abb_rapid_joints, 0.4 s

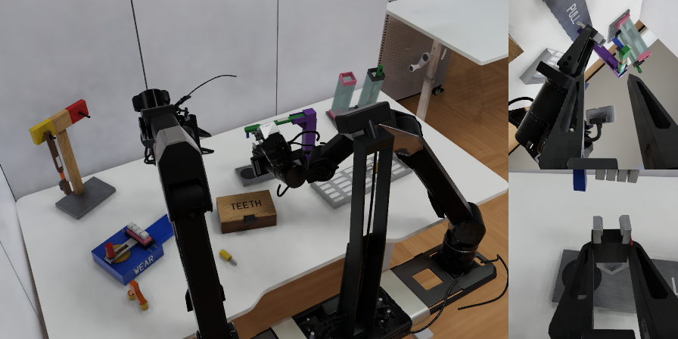R joints 53 126 -76 -24 -53 17, 414 0 99, 95 -6 -29, -3 -100 9, 27. L joints -9 112 -104 45 -44 -82, 401 149 190, 30 -75 -60, 73 -23 65, 35. Camera -504 504 922, 68 -36 -65, -48 -88 -1
T_ROB_R: MoveAbsJ [53.2,126.5,-76.2,-24.0,-52.8,16.6], vmax, fine, tool0;
T_ROB_R: g_MoveTo 27.3;
T_ROB_L: MoveAbsJ [-8.6,111.5,-104.3,45.1,-43.8,-81.6], vmax, fine, tool0;
T_ROB_L: g_MoveTo 35.2;

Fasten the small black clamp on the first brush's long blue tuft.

T_ROB_R: MoveAbsJ [54.3,131.2,-79.6,-30.7,-57.2,16.6], vmax, fine, tool0;
T_ROB_R: g_MoveTo 15.7;
T_ROB_L: g_MoveTo 36.5;
